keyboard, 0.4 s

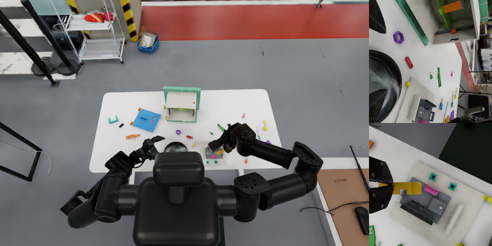R 233 1163 470, 3 100 3, -49 -2 87, 3. L -94 1185 517, 75 41 52, 55 4 -83, 88. Camera 1256, -1 87 49, 100 1 0

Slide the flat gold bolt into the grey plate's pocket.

R> a14 r8 w2 k1 e12 j1 x3 L> d48 f5 s11 k1 e10 j2
